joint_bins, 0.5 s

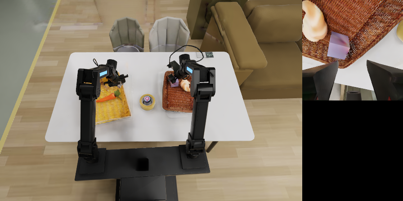R joints -1 125 89 -31 -11 -26, 486 -225 158, 31 20 -93, -46 89 4, 52. L joints -8 139 98 -29 8 -21, 504 160 101, 25 -15 -96, -18 96 -20, 47. Camera -145 -32 1052, 47 -2 -88, -5 -100 0

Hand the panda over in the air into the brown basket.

123 156 181 73 83 163 143 118 126 122 139 171 139 7
